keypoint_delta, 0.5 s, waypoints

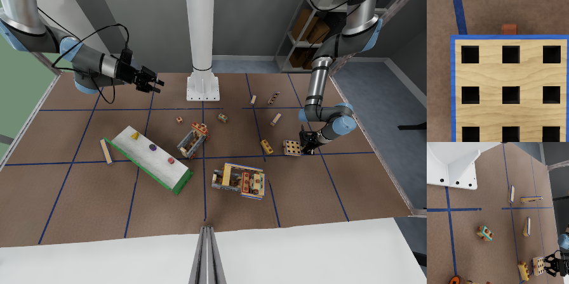R -237 477 510, 82 56 7, 57 -82 -7, 58. L 617 778 317, 1 100 0, 11 0 99, 31. Camera 809, 4 91 42, 100 -5 0

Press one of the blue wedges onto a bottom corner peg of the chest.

R578516474497504485502496484 L478449512472500462478499524
